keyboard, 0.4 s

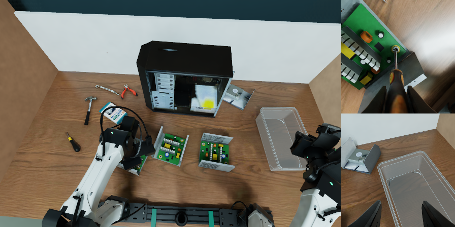R 471 584 241, 28 47 84, 94 5 -34, 39. L -155 731 195, 3 100 1, 43 0 -90, 19. Camera 870, 0 87 50, 100 0 0

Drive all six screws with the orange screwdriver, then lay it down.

L> a1 r1 s1 k1 e40 x19
